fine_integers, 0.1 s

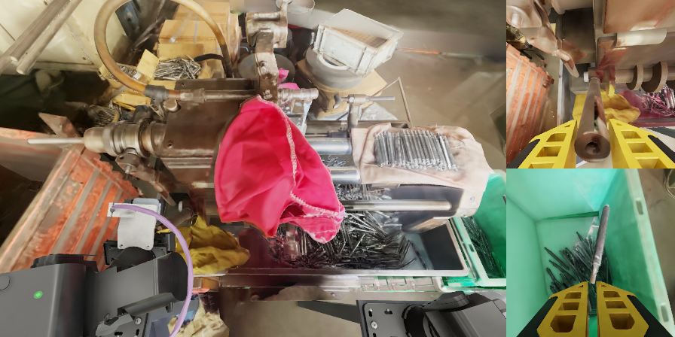R 246 -770 -153, 49 -21 -85, -15 -98 15, 4. L 149 191 82, 67 3 -74, -2 -100 -6, 26. Camera 48 1 539, 48 1 -88, 1 -100 -1
24636,-77044,-15280,28487,-1587,7743,392,14885,19066,8226,-28880,582,-11094,2585

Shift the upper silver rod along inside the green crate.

24695,-77540,-19626,28494,-1896,7875,0,14896,19061,8202,-28883,568,-11104,0
